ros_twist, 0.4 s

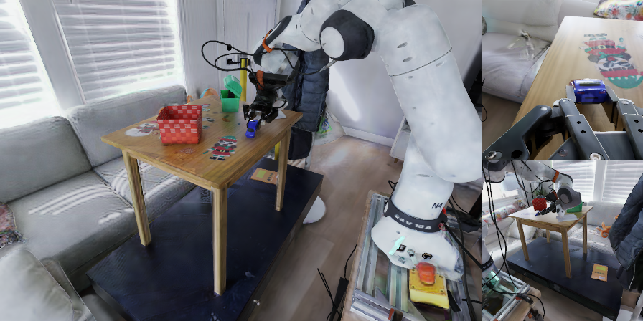R 510 -29 32, -17 92 -35, 98 18 0, 32. Camera 145 670 366, 44 -73 -52, -86 -51 1

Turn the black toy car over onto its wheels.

twist: {linear: {x: 0.002, y: -0.013, z: -0.010}, angular: {x: -0.13, y: -0.03, z: 0.01}}
gripper: {position: 0.000}
